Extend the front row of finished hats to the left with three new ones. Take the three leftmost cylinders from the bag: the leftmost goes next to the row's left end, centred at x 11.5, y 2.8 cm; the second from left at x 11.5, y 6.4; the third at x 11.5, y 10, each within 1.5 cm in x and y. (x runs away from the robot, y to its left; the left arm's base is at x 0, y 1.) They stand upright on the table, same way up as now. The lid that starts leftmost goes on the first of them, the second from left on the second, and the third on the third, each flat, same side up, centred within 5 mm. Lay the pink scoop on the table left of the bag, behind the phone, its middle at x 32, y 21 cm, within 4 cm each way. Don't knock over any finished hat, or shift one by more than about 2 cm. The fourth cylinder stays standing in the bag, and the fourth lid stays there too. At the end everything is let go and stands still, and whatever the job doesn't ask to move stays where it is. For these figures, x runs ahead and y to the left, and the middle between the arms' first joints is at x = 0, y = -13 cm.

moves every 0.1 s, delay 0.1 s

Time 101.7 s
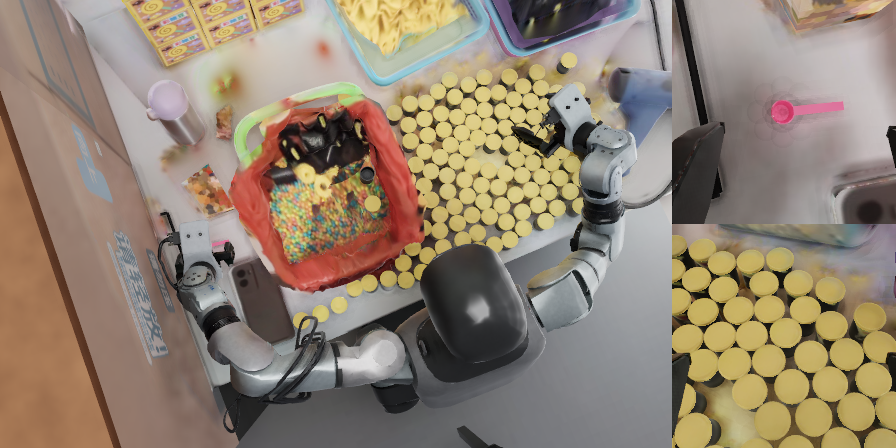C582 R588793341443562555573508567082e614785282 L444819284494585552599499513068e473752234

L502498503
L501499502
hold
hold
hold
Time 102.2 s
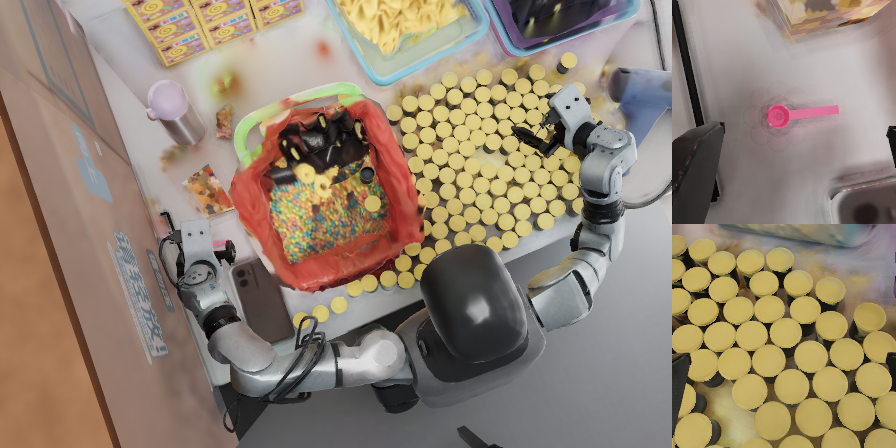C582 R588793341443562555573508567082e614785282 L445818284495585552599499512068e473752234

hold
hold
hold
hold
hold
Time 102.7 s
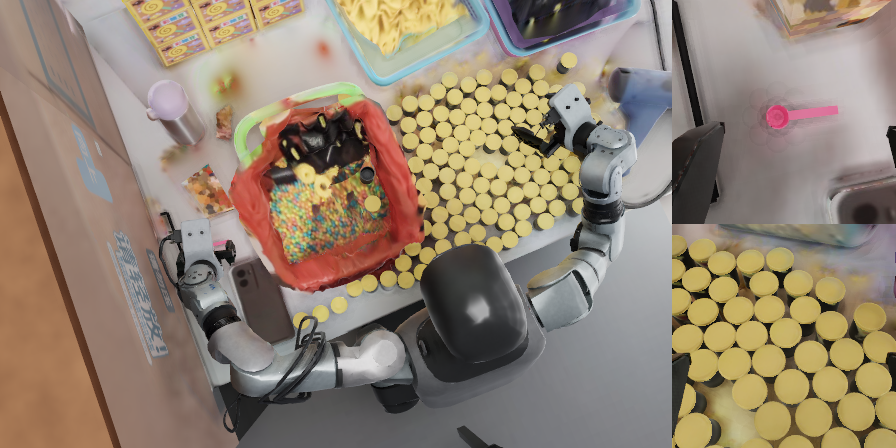C582 R588793341443562555573508567082e614785282 L445818285495585552599499512068e473752234

hold
hold
hold
hold
hold
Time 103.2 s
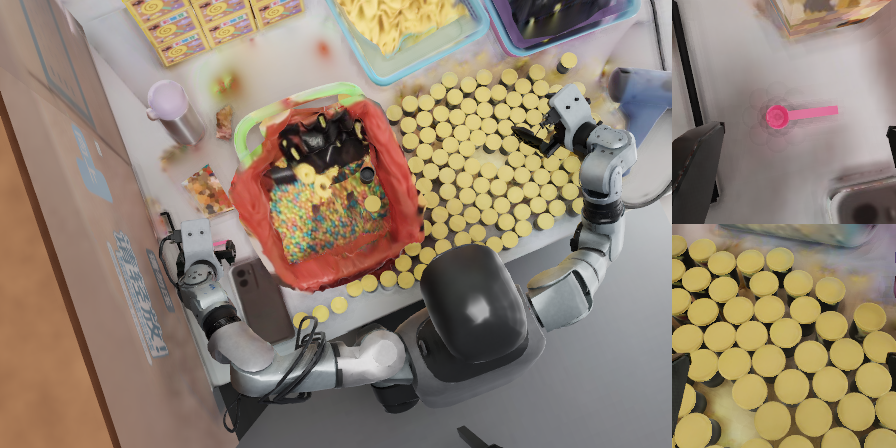C582 R588793341443562555573508567082e614785282 L445818285495585552599499512068e473752234

done
